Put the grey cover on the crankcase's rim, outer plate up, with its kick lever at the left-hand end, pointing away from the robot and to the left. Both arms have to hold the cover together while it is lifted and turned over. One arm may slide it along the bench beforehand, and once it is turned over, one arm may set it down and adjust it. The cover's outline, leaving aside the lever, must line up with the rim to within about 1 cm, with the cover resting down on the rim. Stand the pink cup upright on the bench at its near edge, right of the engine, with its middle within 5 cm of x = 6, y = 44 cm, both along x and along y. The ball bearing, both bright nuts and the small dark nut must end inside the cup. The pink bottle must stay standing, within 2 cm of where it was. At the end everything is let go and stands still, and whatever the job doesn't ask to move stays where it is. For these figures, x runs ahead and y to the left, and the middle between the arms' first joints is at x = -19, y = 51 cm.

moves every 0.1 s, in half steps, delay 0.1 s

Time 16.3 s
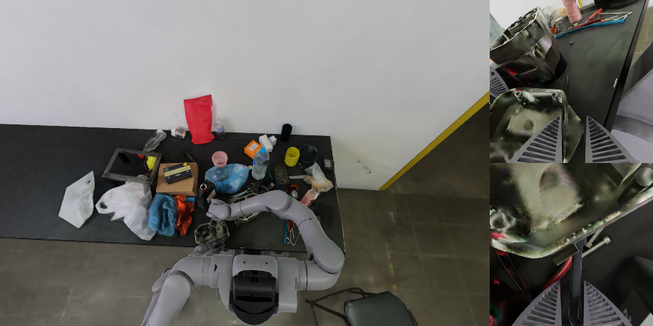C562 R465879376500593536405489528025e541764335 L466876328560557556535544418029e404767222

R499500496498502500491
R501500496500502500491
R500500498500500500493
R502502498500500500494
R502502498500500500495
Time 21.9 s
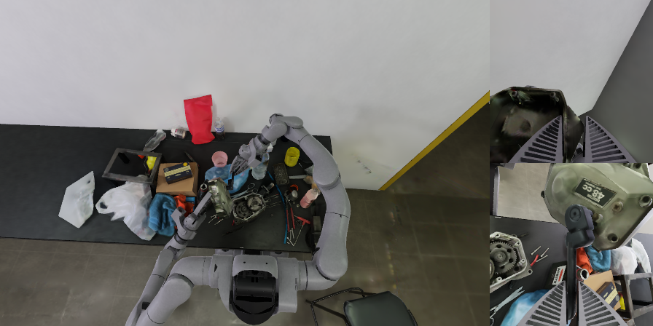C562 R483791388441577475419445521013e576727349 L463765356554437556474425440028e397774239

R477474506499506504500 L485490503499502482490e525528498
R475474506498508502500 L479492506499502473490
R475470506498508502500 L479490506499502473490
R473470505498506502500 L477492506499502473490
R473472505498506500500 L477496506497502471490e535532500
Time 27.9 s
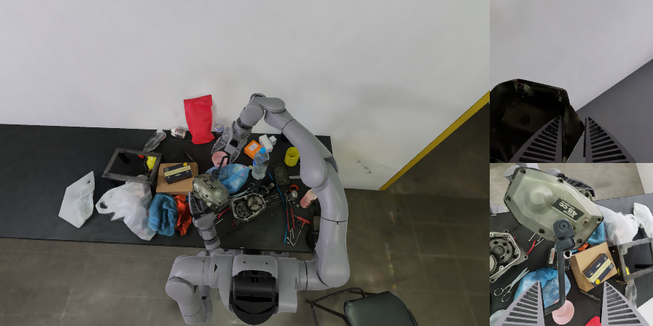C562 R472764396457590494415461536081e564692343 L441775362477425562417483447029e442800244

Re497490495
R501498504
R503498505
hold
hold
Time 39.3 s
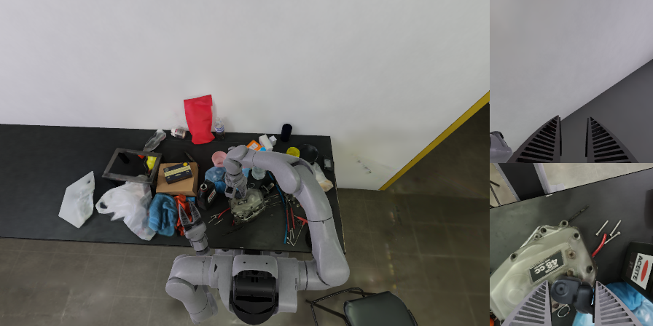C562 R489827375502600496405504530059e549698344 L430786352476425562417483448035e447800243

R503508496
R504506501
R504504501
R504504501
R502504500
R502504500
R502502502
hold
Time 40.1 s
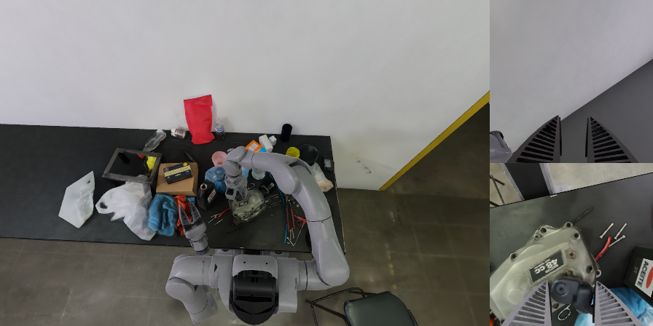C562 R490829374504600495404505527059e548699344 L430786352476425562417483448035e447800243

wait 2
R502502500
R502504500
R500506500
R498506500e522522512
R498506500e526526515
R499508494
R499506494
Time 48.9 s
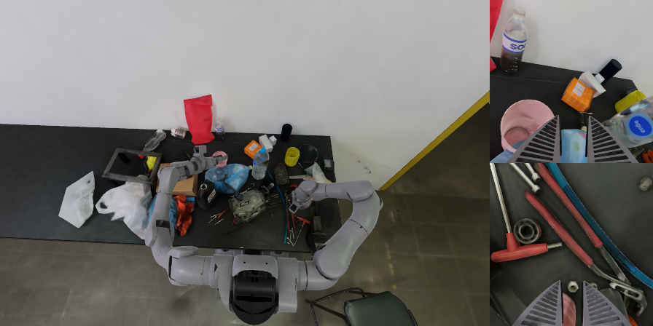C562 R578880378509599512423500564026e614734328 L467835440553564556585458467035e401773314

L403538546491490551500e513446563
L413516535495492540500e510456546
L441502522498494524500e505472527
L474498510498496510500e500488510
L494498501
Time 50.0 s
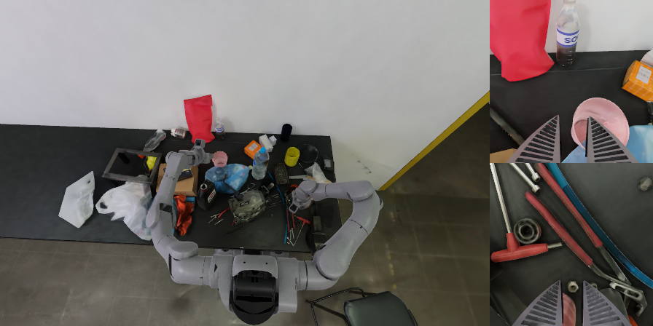C562 R578880378509599512423500564026e614734328 L447844448523581554596489476035e404762328

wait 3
L507526507500502498500
L511550516
L504544521
L505530519
L503528517
L502528514
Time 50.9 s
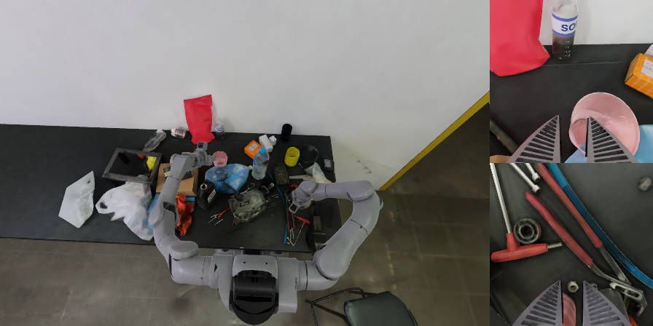C562 R578880378509599512423500564026e614734328 L450855450524582552596488475035e407763330

L500514512
L501502508
L499498506504500501465
L499498506502500500465
L495500503502500500486
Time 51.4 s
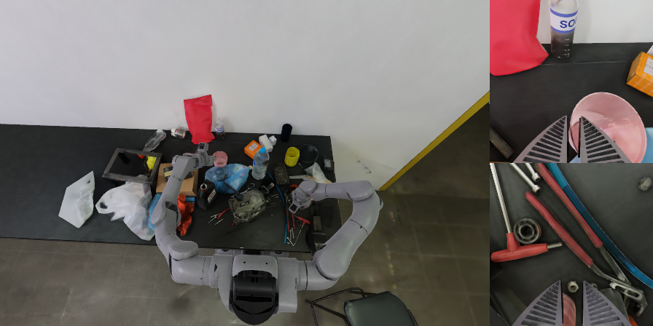C562 R578880378509599512423500564026e614734328 L450858452524581553596488475010e408763331

L495498503
hold
hold
L498482502
L500466500
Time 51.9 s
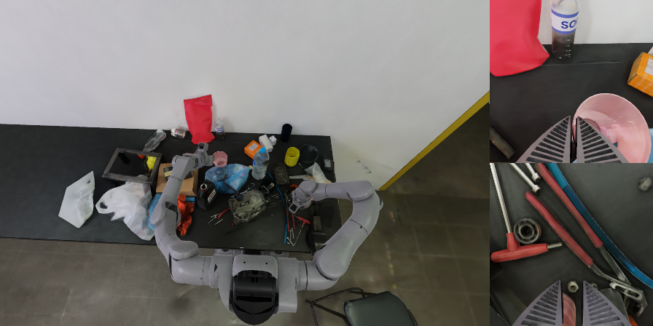C562 R578880378509599512423500564026e614734328 L450857452524581554596488475005e408763331

L501430496
L501398496
L503384494e475460504
L507386485e477458502
L502384476
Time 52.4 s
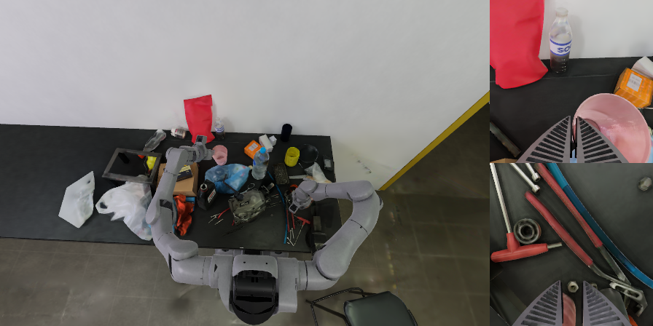C562 R578880378509599512423500564026e614734328 L451836451525581554596487475005e404758331

L510388465
L522402453
L523404451
L509394459
L509392461
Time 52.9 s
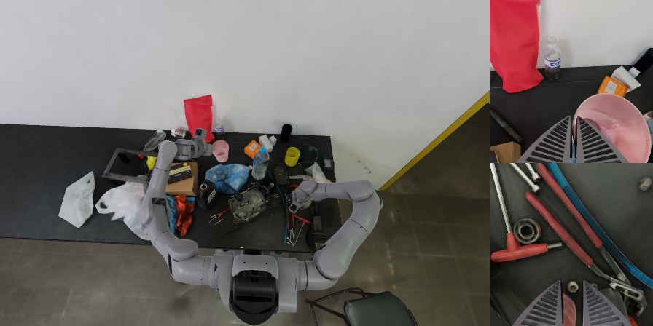C562 R578880378509599512423500564026e614734328 L456809440525581553596487475005e399752329

L503434482e469434491
L483466505504496503496e483464493
L491488505
L500496500
hold
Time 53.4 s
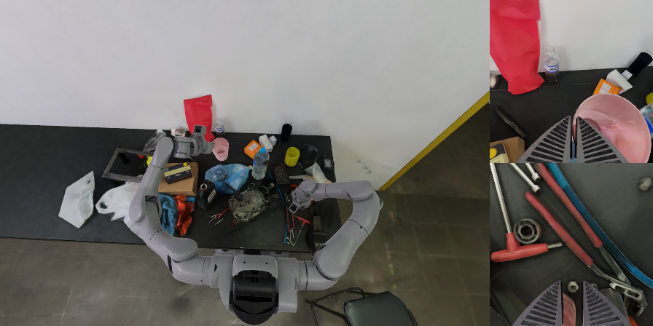C562 R578880378509599512423500564026e614734328 L456798436524581554596488475005e395742328

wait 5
L511492473500506500496
L522484447500514500496
L519484436500516500496
L510494455500510502496e471462468
L510496453499510504496e471452468
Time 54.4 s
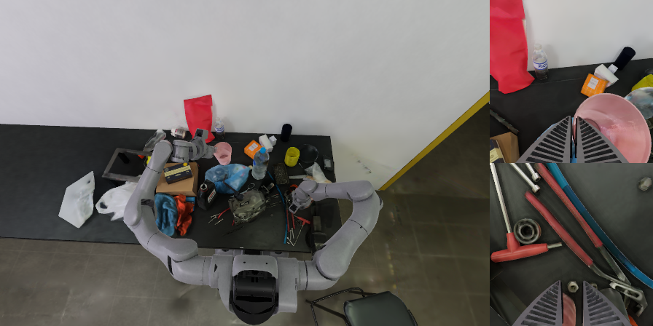C562 R578880378509599512423500564026e614734328 L461795426530581551593487467005e391740324

L509474451504512501496
L519476440502516500496
L512494455500510502496
L516496454500512502496e482460473
L527492442500516500496e482452466
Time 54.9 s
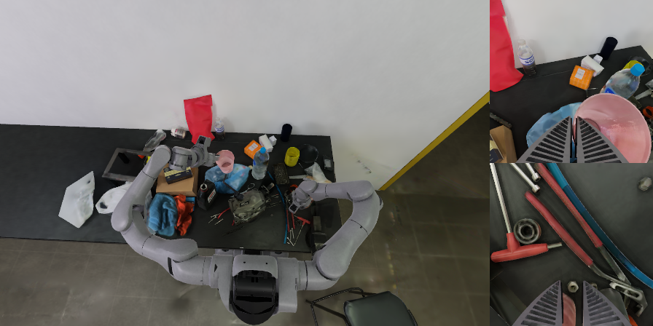C562 R578880378509599512423500564026e614734328 L466793413534581547589488456005e386733317

L520474447504514501496
L512486466502508502496
L521494459500510500496
L532494447500514500496
L538498436500518500496
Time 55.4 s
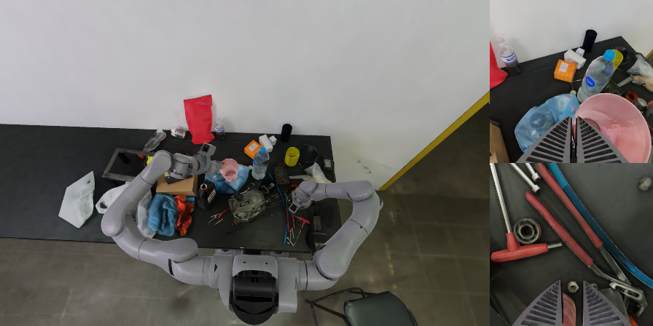C562 R578880378509599512423500564026e614734328 L472789401539581544584488446005e383726311

L526498458500512500496e495482485
L523504459500510502496e496484489
L532492457502514500496
L543496443500518500496
L528500458500512500496
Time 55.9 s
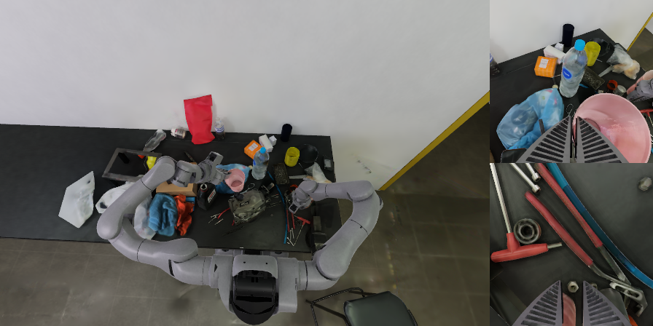C562 R578880378509599512423500564026e614734328 L481789388545581538576488436005e382724308

L528502458500512500496
L538502448500514500496
L545502439500516500496
L529500462500512500496
L531498463500512500496
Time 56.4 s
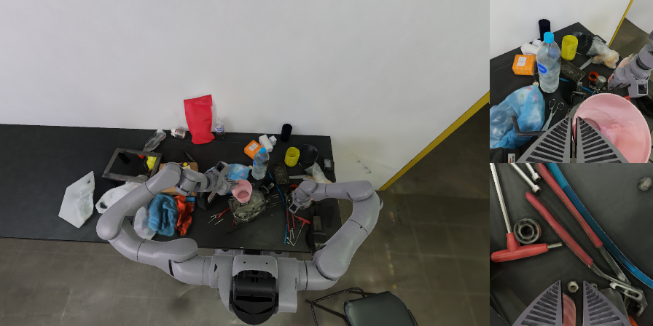C562 R578880378509599512423500564026e614734328 L489789375549581533568488428005e382724308

L542500448500516500496
L547500441502518500496
L531498463502512500496
L533506463500512500496
L541516454500516500496
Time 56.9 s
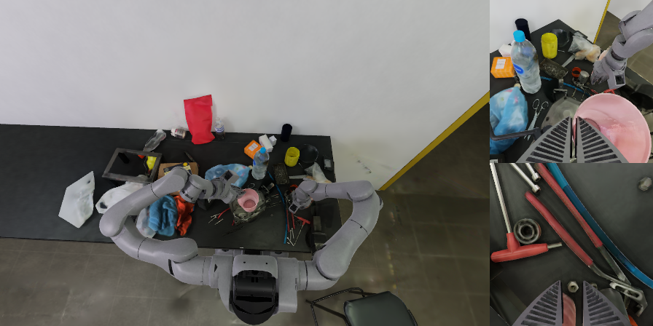C562 R578880378509599512423500564026e614734328 L498790364552581527559489420005e383725311

L548518446500520498496
L533512465500514498496
L530526467500512500496e507504517
L536544466500512502496e512510522
L543540465502510498496
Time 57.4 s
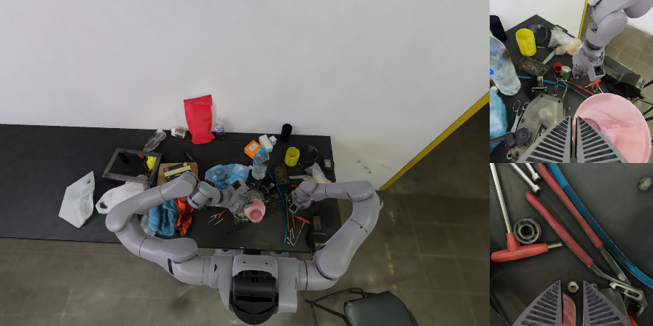C562 R578880378509599512423500564026e614734328 L507796353555582519549488414005e385729316

L530522479502506498496
L524538480498506500496
L529554485500506500496
L533566475498508500496
L524542482498506498496e510520512
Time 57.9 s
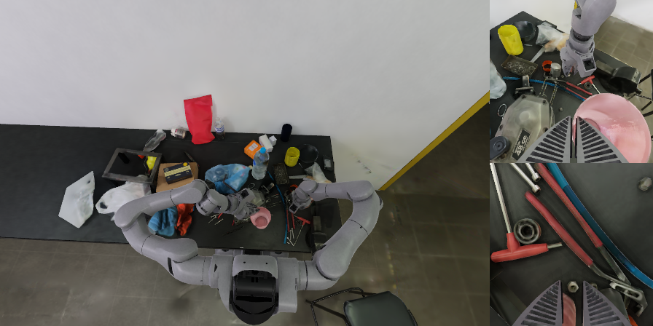C562 R578880378509599512423500564026e614734328 L514807349556581518544489411005e389736321

L522544481498506500496e509516508
L521554496502504500496
L528562491500506498496
L519546485
L517550483496504499496
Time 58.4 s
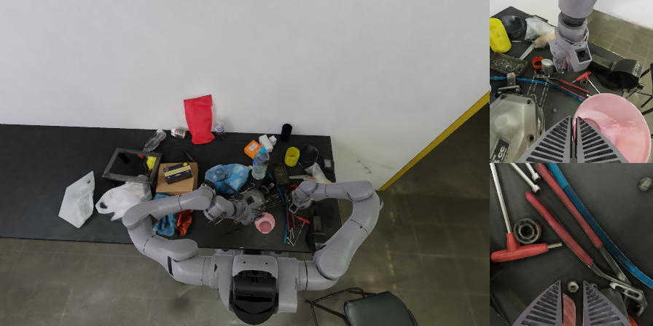C562 R578880378509599512423500564026e614734328 L520820346557581516540489409005e393745324

L521564487500506502496
L524572482498508502496e521540508
L517548485e513520506
L511544496
L510560500
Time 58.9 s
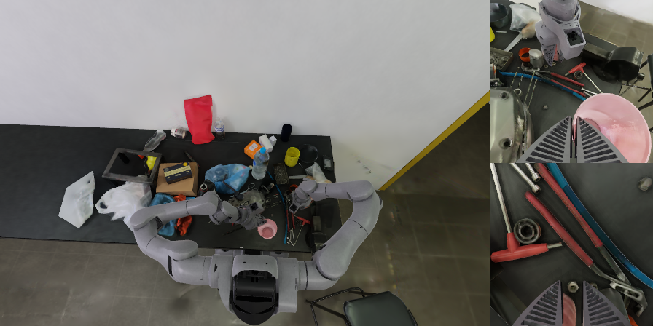C562 R578880378509599512423500564026e614734328 L524834344557581513536489407005e396753325

L512574490498502500496
L510550490
L505550493
L502564498
L501556494
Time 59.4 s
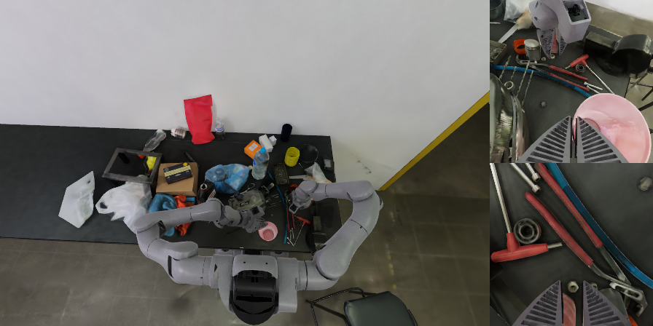C562 R578880378509599512423500564026e614734328 L525849344557581513535490407005e398760323

L501536496
L502528498
L502518498
L502508498
L500504500500500500522
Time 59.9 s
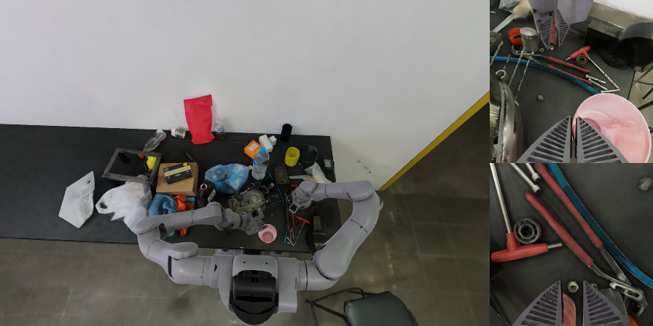C562 R578880378509599512423500564026e614734328 L526856343557581512535489407005e399763322

L500504498500500500522
L500504498500500500517
hold
hold
hold
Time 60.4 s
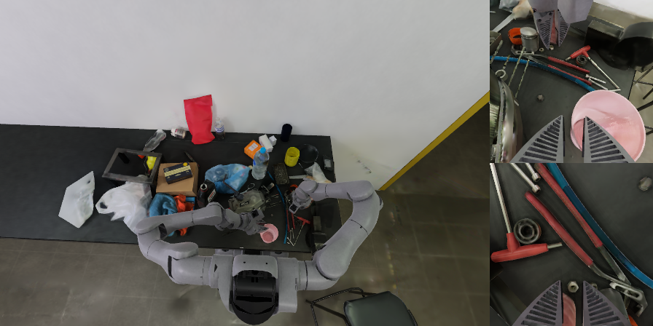C562 R578880378509599512423500564026e614734328 L526857343557581512535489407026e399763322

hold
L496474499
L490446498
L478428498
L470422495
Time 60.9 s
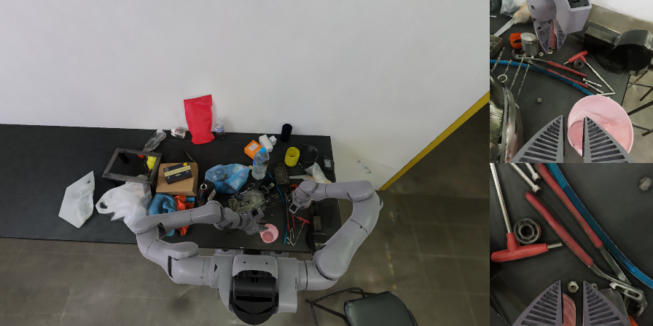C562 R578880378509599512423500564026e614734328 L525850342558581512535488407026e397760321

L455418492
L441418492
L428446495502496502500
L423472499502492502500
L423484497500492502500
